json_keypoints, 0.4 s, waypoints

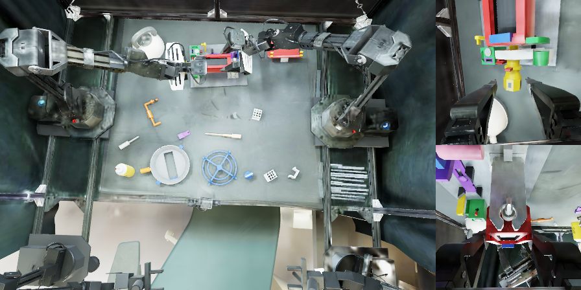R 185 -31 106, -8 81 -59, -99 -10 0, 52. L 174 109 95, 50 -22 -83, -86 -9 -50, 42. Camera -291 -28 1016, 18 0 -98, 4 -100 0
{"right": {"points": [194.6, -127.4, 176.0, 220.3, -27.0, 105.6, 148.9, -34.4, 105.4]}, "left": {"points": [114.1, 135.8, 195.6, 147.6, 106.1, 79.9, 201.4, 111.6, 110.9]}}

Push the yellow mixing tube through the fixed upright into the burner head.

{"right": {"points": [197.0, -131.2, 178.2, 203.4, -32.7, 108.2, 172.9, -35.7, 108.0]}, "left": {"points": [87.8, 135.8, 174.4, 150.1, 110.1, 70.2, 194.4, 113.3, 115.0]}}
